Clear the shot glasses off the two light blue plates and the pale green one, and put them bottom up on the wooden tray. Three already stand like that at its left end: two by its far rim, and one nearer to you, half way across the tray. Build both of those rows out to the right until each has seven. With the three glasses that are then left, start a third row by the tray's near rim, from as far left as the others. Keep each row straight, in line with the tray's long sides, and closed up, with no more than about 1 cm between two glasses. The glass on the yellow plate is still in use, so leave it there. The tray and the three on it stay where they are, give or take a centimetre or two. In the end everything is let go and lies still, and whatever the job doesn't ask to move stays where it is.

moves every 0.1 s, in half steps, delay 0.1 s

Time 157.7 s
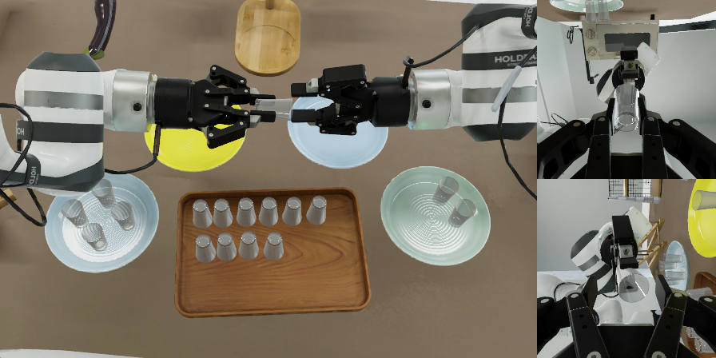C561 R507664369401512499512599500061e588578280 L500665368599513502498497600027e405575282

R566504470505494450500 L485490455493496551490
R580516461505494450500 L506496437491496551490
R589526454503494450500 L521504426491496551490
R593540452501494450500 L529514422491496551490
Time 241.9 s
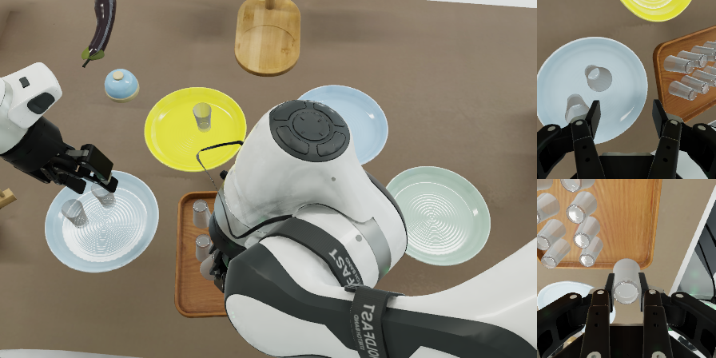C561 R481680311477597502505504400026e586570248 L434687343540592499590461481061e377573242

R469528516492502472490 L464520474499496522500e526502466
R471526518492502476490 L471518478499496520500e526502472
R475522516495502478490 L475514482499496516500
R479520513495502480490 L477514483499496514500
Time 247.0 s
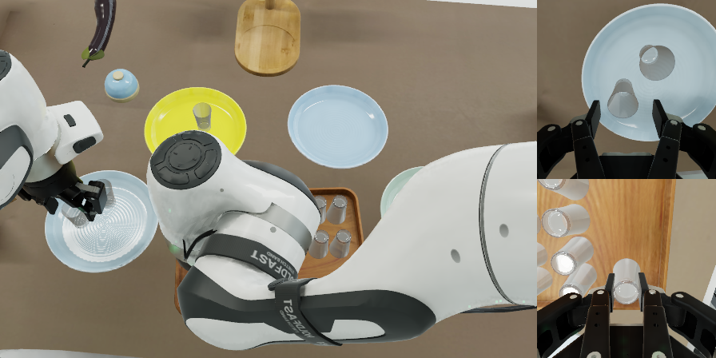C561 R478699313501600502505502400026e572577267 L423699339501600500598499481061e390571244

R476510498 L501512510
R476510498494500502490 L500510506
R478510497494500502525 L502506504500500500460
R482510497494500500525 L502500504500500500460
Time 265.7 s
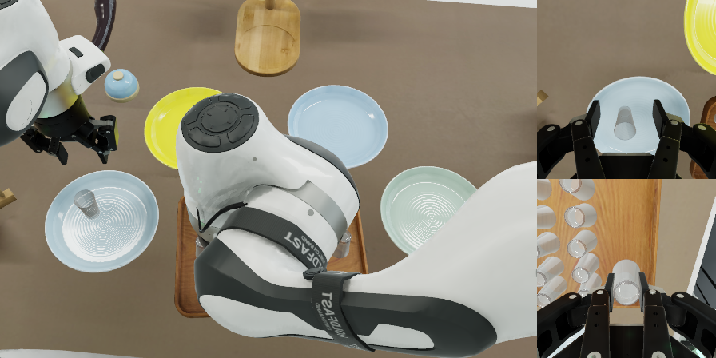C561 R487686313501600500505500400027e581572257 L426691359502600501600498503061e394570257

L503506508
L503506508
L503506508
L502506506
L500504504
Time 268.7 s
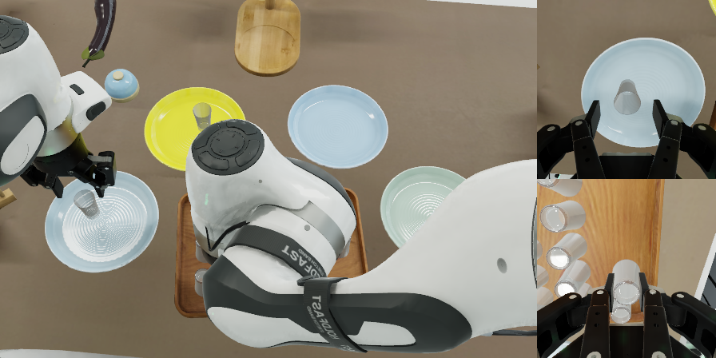C561 R486697312499600498504498400027e578573261 L426695345499600499600501502061e392570248

R493528508 L510532501
R491520509 L510534503
R491516509 L510534505
R491512511 L512528507
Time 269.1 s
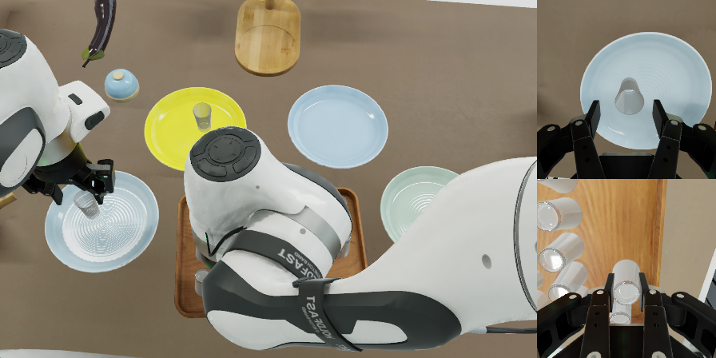C561 R486700312499600498504498400027e577574263 L425697343499600500600501502061e392570247

R491512511 L513522509
R491512513 L515518511
R491512513 L515516513
R493512512 L515516513
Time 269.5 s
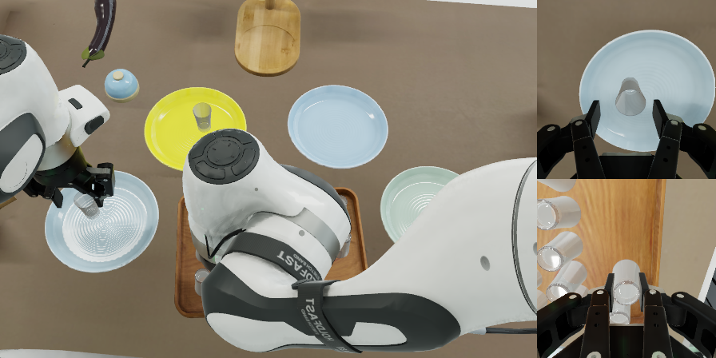C561 R485700312499600498504498400027e576574263 L425698343499600500600501502061e392570248

R493510512 L515516513
R491510511502498498525 L513516509498500498460
R490506507502498500525 L508512507498500498460
R492504505500500500525 L506504508498500498460
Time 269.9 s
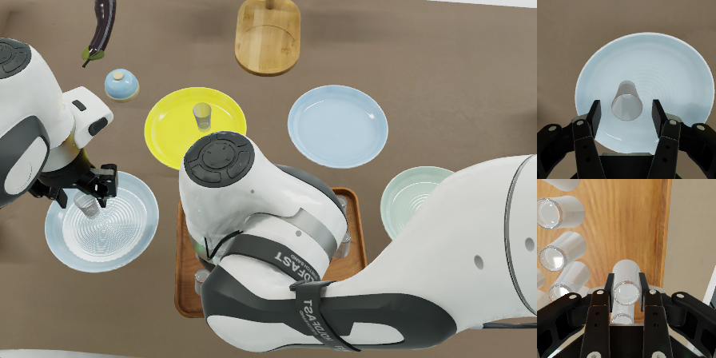C561 R485701313500600499505499400034e575575264 L426700344500600500600500502043e393570250

R498500502500500500517 L505498508500498498460
R500498500500500500505 L502496504500498498467
R502496498 L500496500500500498467
R504496498 L500496498500500498467
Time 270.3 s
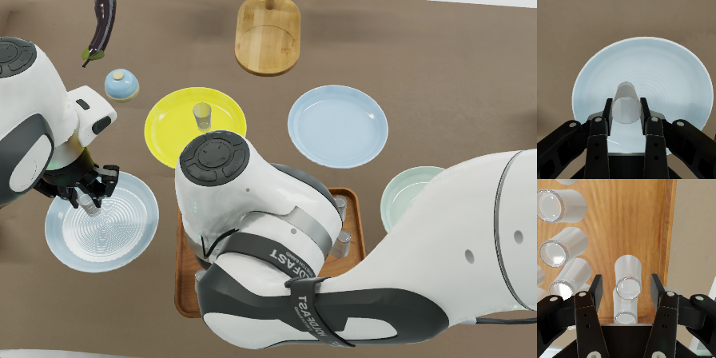C561 R484701313500600499505499400051e575575265 L427701345500600500600500502033e393570251

R504496498 L502496498
R504496498 L502496498
R504496498 L502496498
R504496498
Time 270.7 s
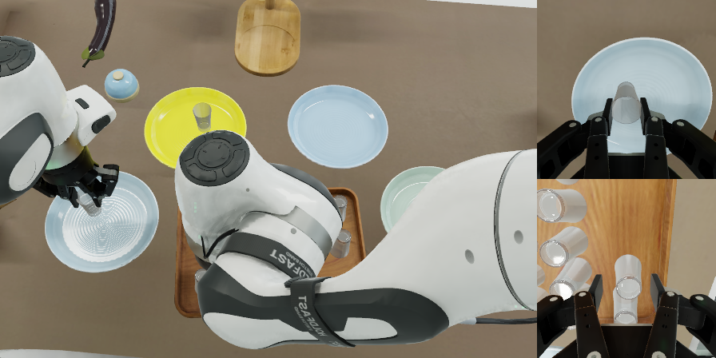C561 R484701313500600499505499400051e575575265 L427701345500600500600500503033e393570252

R504496498
R504486498 L498482498
R504476498 L498466498
R504456498501500508500 L498436496500502494490
R504438496499500514500 L498410494501502486490
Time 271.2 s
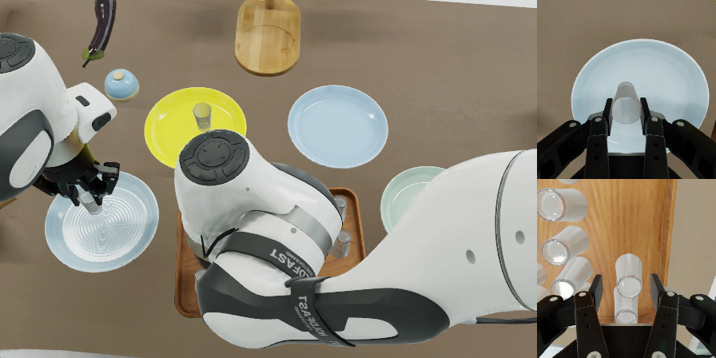C561 R484700314499600500505500400051e576575264 L428698346501600499600499503033e392570250

R512426493498500528500 L508390495502502472490
R522422493497498540500 L518380497504500462490
R542424495499498548516 L538378502503500454490
R560428500501500550516 L556382504503502452490
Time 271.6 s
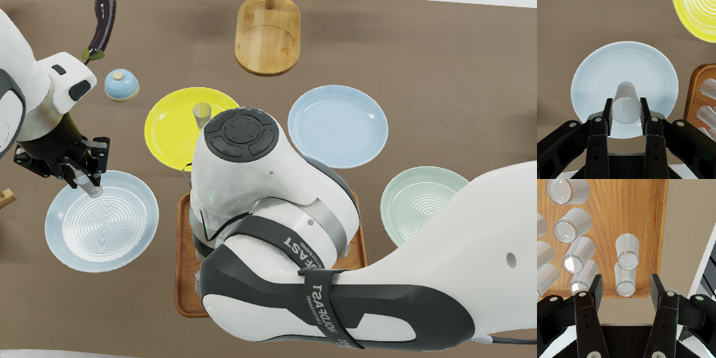C561 R481689313483598497505497400052e581572257 L431683348519598500598481503033e388571244

R571434515505500546516 L569404512503502458490
R574440529505500540500 L575424515502502462490
R566448534504502536500 L573444517502502468490
R555454549504502534500 L571460519500502470490
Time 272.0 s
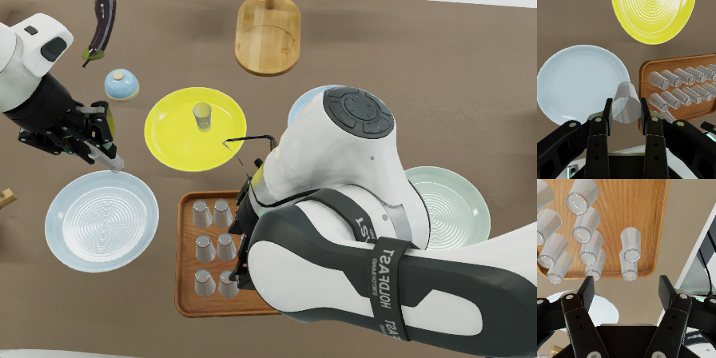C561 R490680317462593497504498400067e590569246 L443669350541591501591459503033e382572241

R546456557502500534500 L568472524500502472490
R542458567502500536500 L566480530500500472490
R531468550502498528500 L548492529501500480490
R529468550500498528500 L550502535501500482490
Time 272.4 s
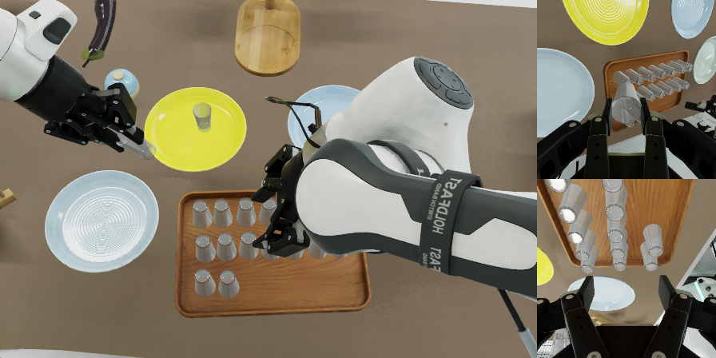C561 R497674328449586498503500400067e595569244 L453663352555583500583445502033e381572244

R525464552500498530500 L556508536503500480490
R526456564500498536500 L567508540502500476490
R519464553500498530500 L548512535503500484490
R522468561500498530500 L548514537503498482490
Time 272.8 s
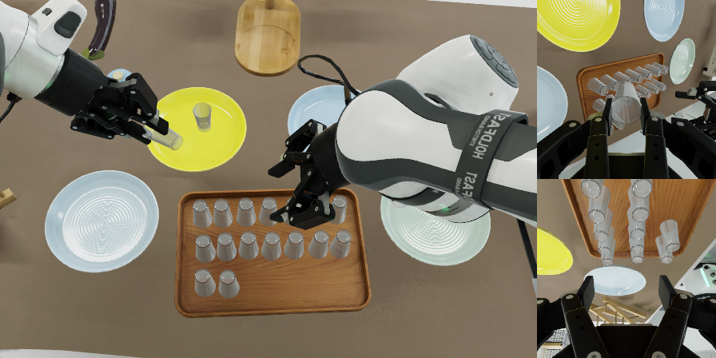C561 R502670336438579498503500400067e596568246 L462663355566575500575434502033e382571249

R520472569500498532500 L555510539503498478490
R523472583500498536500 L565510540502498474490
R530480598500500538500 L569512544502500474490
R531486608501500540500 L573514545502500474490
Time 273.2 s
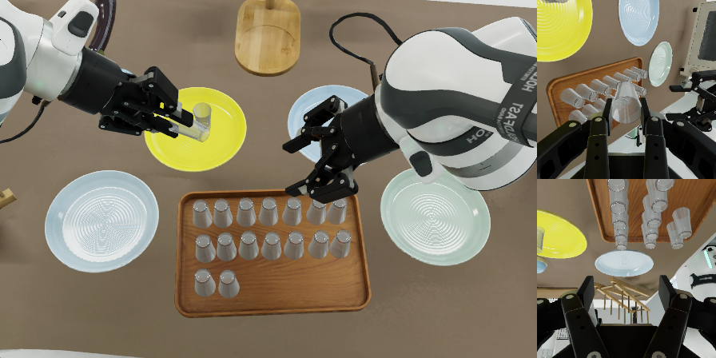C561 R506665344428569497504499400067e597569250 L472662358577564501564423502033e385570256

R529490608502500538500 L573514547502500476490
R519496605503500540500 L579514543502500472490
R508498602503502544500 L585514541502500470490
R501502584502502538500 L570514536502500474490
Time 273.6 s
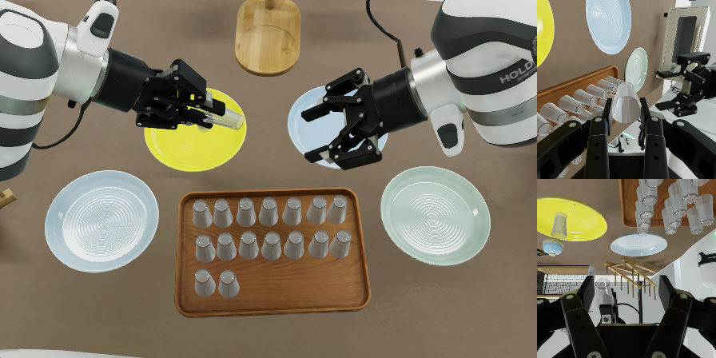C561 R511663356416554496504498400067e595570259 L484661362587549502549413501033e391570264

R487504575503502540500 L566516532500500472490
R478500566505502540500 L558512528500500470490
R475498556504502536500 L546512523502500474490
R471498544504502538500 L535514520502500474490
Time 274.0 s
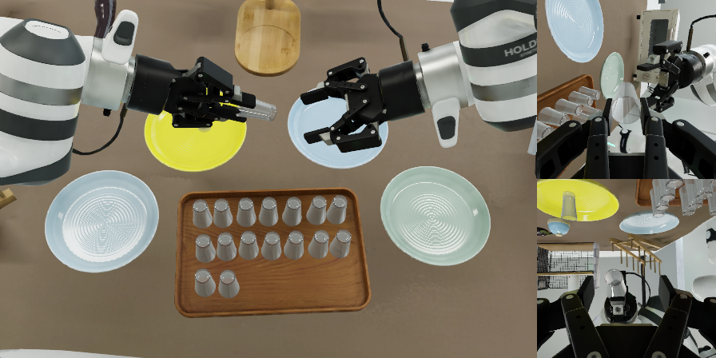C561 R509664363408539495505497400067e592573268 L494661365594534502534406501033e398571272

R468496536504504538500 L529514514502500474490
R470496530506506538500 L523512511500500474490
R480500527506506528500 L513514511501500484490
R484498527506506528500 L505516510501500484490
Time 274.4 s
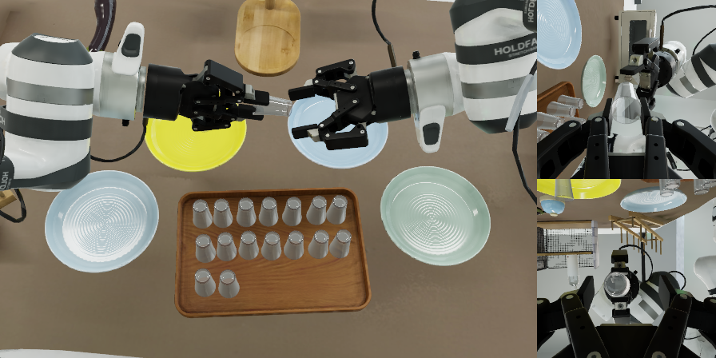C561 R505664364403525494505497400067e589575274 L499661366598520502520402501033e403573276

R486494527506506530500 L501512510501500482490
R484492529506506534500 L497512508500500476490
R486498529506508530500 L493516508501500480490
R486502529506508528500 L490520507499500480490
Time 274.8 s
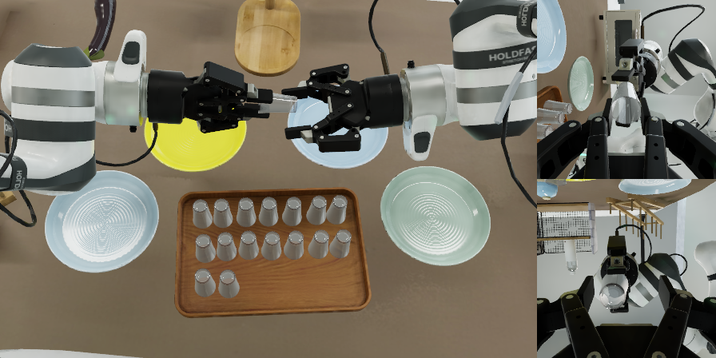C561 R502663363401513494506497400067e588577278 L500660366600508502508400500033e406574280

R484500529506508530500 L492520505499500480490
R488498529508508524500 L492518505499500486490
R494500530507508516500 L492520503500498494490
R500500530507508512500 L492518503
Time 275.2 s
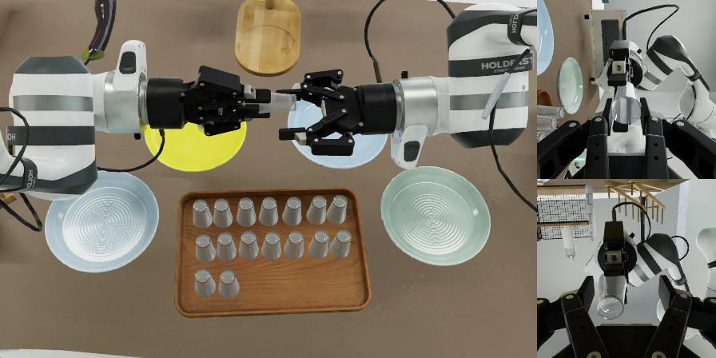C561 R500664363400504494506497400067e586579282 L500661367600500502500400499033e408576284

R500494530507508510500 L494512502
R502494528508508507500 L494510500
R502496528508508507500 L494510500
R501500522506508506500 L494510500
